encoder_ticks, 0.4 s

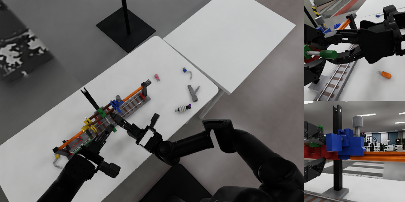R joints 152 -154 -106 -87 -144 -47 27, 597 -54 149, 98 21 0, -1 2 -100, 27. L joints -108 22 -149 -95 -6 1 15, 541 -7 183, 37 -69 -62, 8 69 -72, 17. Camera 242 6 1053, 28 -27 -92, -69 -72 0
3779,296,846,1053,406,1508,2351,27,822,2296,350,967,1980,2058,2216,17

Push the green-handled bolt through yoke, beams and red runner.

3779,296,846,1053,406,1508,2351,0,818,2290,366,946,2029,2100,2176,0
